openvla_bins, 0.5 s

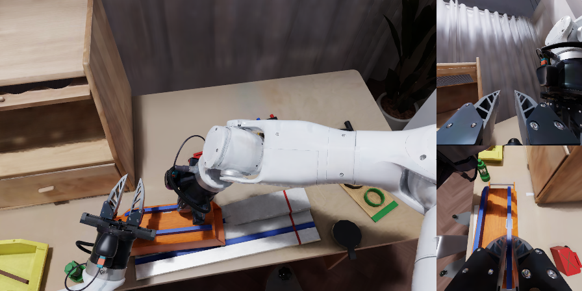R -83 138 750, -47 53 70, -10 -83 55, 8. L -173 78 660, 26 -95 16, 96 27 5, 23. Camera 817, 0 -55 -84

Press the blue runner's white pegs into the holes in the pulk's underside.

126 130 132 128 127 129 0 128 128 128 128 128 128 70
